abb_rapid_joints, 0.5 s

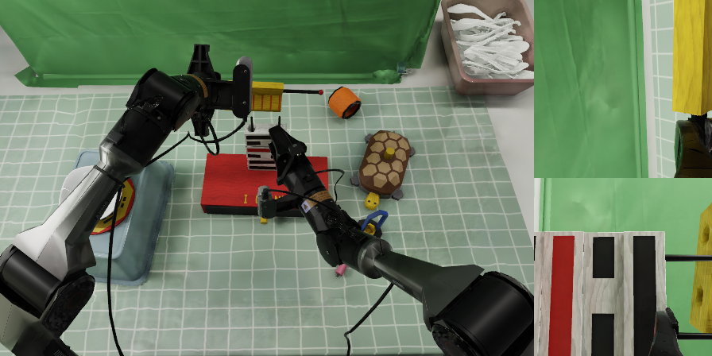R joints 38 98 -45 13 -48 -99, 398 -29 224, 88 47 -2, 2 1 100, 42. L joints -31 106 -112 17 58 59, 467 80 289, 67 -15 -72, -73 4 -69, 6. Camera 6 -30 848, 45 2 -89, 2 -100 -2
T_ROB_R: MoveAbsJ [37.9,98.3,-44.7,12.9,-47.7,-99.2], vmax, fine, tool0;
T_ROB_R: g_MoveTo 42.3;
T_ROB_L: MoveAbsJ [-31.3,106.0,-111.9,16.7,57.7,58.6], vmax, fine, tool0;
T_ROB_L: g_MoveTo 6.0;

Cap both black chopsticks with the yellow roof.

T_ROB_R: g_MoveTo 42.8;
T_ROB_L: MoveAbsJ [-31.3,105.4,-111.2,17.0,56.6,58.1], vmax, fine, tool0;
T_ROB_L: g_MoveTo 0.0;
